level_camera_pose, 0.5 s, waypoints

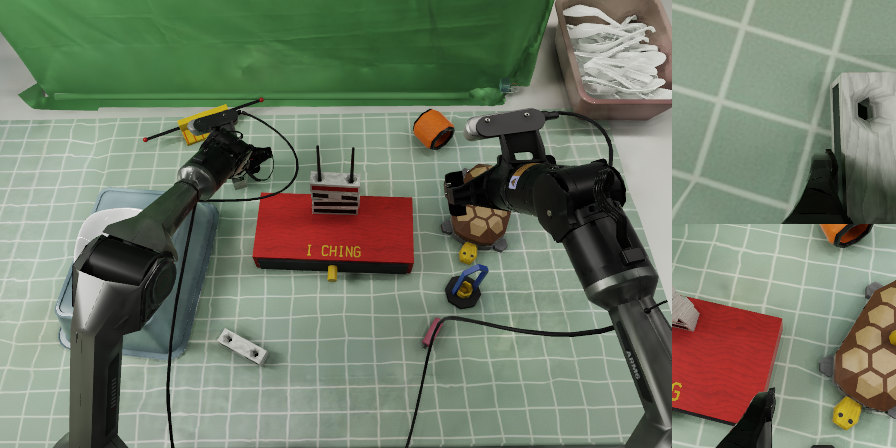R 194 587 358, -11 82 56, 98 0 20, 98. L -211 823 546, -15 87 48, 95 0 31, 39. Camera 848, -1 89 45, 100 2 0
R549647340489582556598500520098 L447706387485587548595500531039

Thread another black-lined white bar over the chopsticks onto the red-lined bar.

R546647339486582555598505518099 L447703387486586549595498531000
